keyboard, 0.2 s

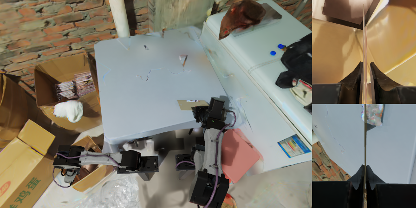R 186 824 416, -4 72 70, -1 70 -72, 2. L -573 1287 235, -27 96 10, -94 -29 18, 10. Camera 1639, -2 88 48, 100 2 0

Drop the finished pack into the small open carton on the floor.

R> a1 f1 w1 i1 x2 L> f3 x10
